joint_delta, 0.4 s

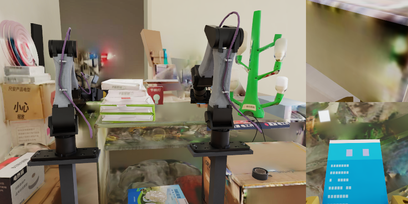R joints -2 85 35 16 19 12, 388 -325 107, 77 -34 -54, -40 -92 1, 45. L joints 9 118 58 49 66 9, 473 180 146, 53 -84 -8, -84 -53 3, 0. Camera -711 61 315, 98 -12 -18, -12 -99 0

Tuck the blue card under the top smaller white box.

R691274534203654614496
